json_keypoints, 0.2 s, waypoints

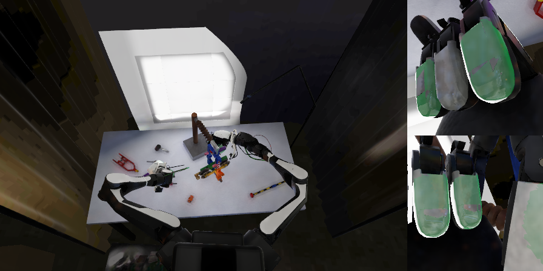R 469 23 181, -52 84 -18, -85 -52 6, 13, tips 45 96 71, 49 57 76, 24 79 11, 36 79 -5, 51 78 -21. L 373 265 66, 33 -47 -82, 52 81 -25, 39, tips 21 -109 69, 21 -41 72, 16 -78 7, 32 -76 -5, 50 -74 -17. Camera -192 45 1306, 56 2 -83, 3 -100 0
{"right": {"points": [530.8, -77.0, 202.6, 482.7, 31.9, 180.3, 454.6, 15.0, 182.4], "thumb": [45.0, 95.8, 71.4], "index": [49.0, 56.6, 75.8], "middle": [24.3, 78.9, 10.7], "ring": [36.1, 79.1, -5.5], "little": [50.8, 77.7, -20.7]}, "left": {"points": [332.8, 320.6, 164.9, 388.0, 288.7, 59.1, 357.1, 240.6, 73.9], "thumb": [20.7, -108.6, 68.5], "index": [21.4, -41.5, 71.9], "middle": [15.9, -77.6, 7.0], "ring": [32.4, -76.4, -5.2], "little": [49.5, -74.3, -17.5]}}

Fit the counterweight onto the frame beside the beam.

{"right": {"points": [532.7, -75.9, 205.6, 479.2, 29.7, 183.8, 462.1, 19.4, 185.1], "index": [49.0, 55.7, 76.2]}, "left": {"points": [356.9, 333.1, 166.8, 417.6, 311.1, 60.3, 376.2, 258.9, 68.6]}}
